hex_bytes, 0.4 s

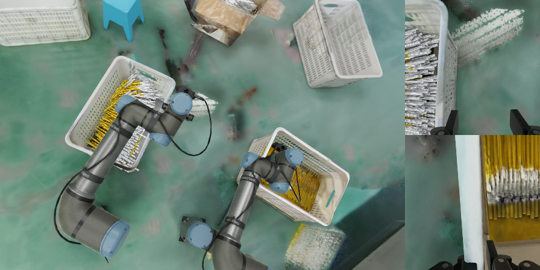R 584 1219 164, -4 100 1, 85 4 -52, 13. L 124 1078 369, 8 97 22, 94 0 -35, 59. Camera 1503, 21 95 24, 98 -22 0

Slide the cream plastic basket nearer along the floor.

7CC78380F800800800FF8800800800800800800540
